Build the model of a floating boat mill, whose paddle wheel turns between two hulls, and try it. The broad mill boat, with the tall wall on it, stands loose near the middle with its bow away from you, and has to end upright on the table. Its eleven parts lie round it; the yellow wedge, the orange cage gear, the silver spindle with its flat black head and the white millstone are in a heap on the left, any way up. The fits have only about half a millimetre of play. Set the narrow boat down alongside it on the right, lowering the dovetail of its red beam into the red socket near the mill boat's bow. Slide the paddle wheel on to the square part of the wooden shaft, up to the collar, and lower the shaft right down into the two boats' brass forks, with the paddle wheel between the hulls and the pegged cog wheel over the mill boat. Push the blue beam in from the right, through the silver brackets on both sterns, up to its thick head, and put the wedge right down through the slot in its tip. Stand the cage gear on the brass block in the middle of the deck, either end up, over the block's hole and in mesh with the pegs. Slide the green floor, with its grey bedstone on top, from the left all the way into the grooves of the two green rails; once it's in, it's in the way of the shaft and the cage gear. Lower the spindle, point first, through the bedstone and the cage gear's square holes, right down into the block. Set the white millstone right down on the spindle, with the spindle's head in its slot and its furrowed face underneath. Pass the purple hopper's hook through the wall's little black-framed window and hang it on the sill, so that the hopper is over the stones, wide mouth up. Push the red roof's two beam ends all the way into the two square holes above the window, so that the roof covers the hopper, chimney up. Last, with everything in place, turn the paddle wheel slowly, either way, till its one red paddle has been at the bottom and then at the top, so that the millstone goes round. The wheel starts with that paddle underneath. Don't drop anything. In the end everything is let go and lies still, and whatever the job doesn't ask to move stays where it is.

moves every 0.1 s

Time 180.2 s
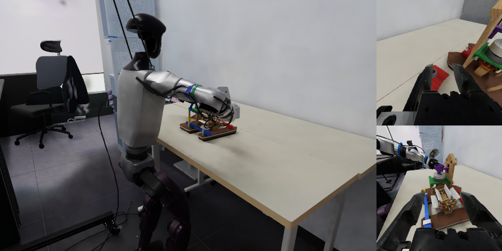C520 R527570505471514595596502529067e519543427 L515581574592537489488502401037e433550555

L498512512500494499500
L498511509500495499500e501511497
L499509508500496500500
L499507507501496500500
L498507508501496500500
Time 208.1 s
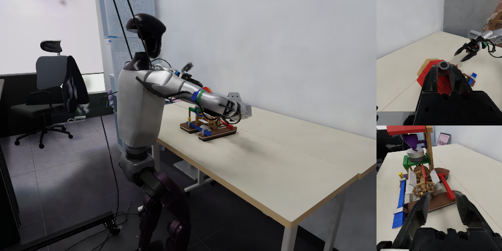C520 R543582509479539590598502522044e523548436 L519552540591534477475504403018e429535556

hold
L501499499499499501490
L502499499
L502499499498499501490
L501499500498499501490
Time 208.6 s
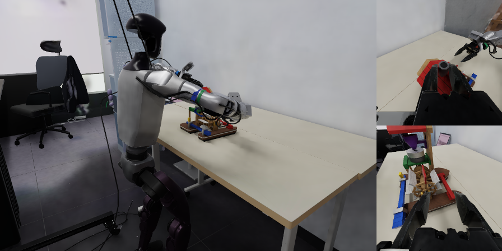C520 R543582509479539590598502522044e523548436 L519552540591535479476502403018e430535556

hold
L501500500499498502490
L503500500
L504500501
L503500501
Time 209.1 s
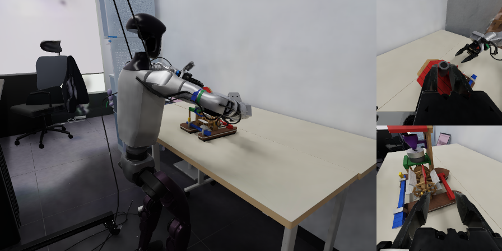C520 R543582509479539590598502522044e523548436 L520552540591536480478501402018e431534557

hold
hold
hold
hold
hold
L500500500499500500537
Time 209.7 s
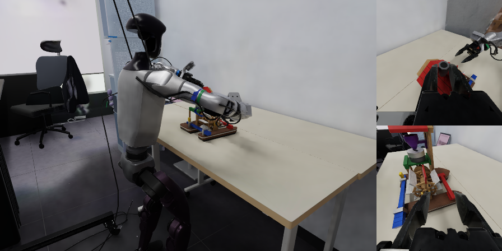C520 R543582509479539590598502522044e523548436 L520551540592535480478501402022e431535557

L500500500499500500537
L498505499500501502526
L497508499500501503508
L498507500
L498506500
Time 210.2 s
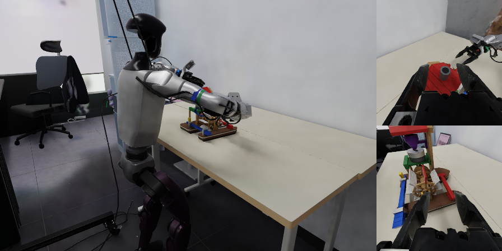C520 R543582509479539590598502522044e523548436 L521550540592534480478502402053e431534557

L498505500
L490499502
L481493503
L475488503
L476484499498502498500
